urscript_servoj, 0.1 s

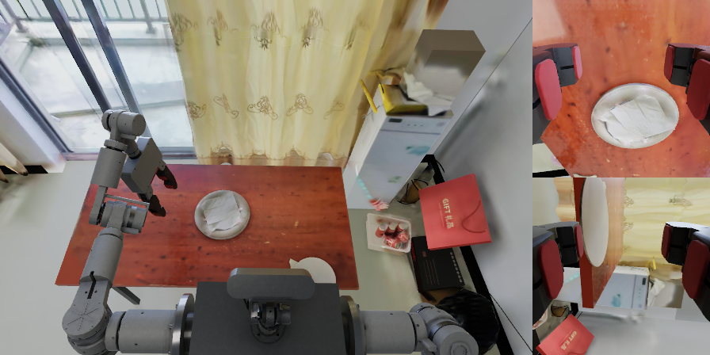R joints -145 70 27 -74 41 -91 -137, 147 -213 67, 98 12 -12, 12 1 99, 106. L joints -164 -84 113 -46 -36 116 -96, 545 406 123, -2 -14 -99, 97 -24 1, 106. Camera -126 23 1295, 56 -2 -83, 0 -100 2
servoj([-2.5221, 1.2196, 0.4708, -1.2899, 0.7240, -1.5920, -2.3899]) # right
rq_move(0) # right
servoj([-2.8610, -1.4645, 1.9691, -0.8076, -0.6212, 2.0194, -1.6838]) # left
rq_move(0) # left

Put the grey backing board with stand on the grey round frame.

servoj([-2.5004, 1.2471, 0.4874, -1.2044, 0.7112, -1.6282, -2.3317]) # right
servoj([-2.8473, -1.4625, 1.9659, -0.8305, -0.6199, 2.0266, -1.6930]) # left
